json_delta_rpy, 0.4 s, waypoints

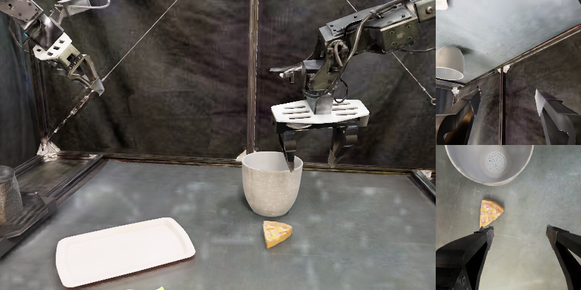R 74 -121 154, 35 3 -94, 23 -97 5, 63. L 159 311 263, 49 -49 -72, 71 70 0, 63. Camera -573 -47 392, 94 13 -31, 14 -99 0

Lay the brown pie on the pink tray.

{"right": {"position": {"x": -3.7, "y": 33.3, "z": -40.7}, "rotation": {"roll": 0.7, "pitch": -7.7, "yaw": -15.9}}, "left": {"position": {"x": 3.0, "y": 0.2, "z": 6.7}, "rotation": {"roll": -0.3, "pitch": -0.3, "yaw": 0.5}}}
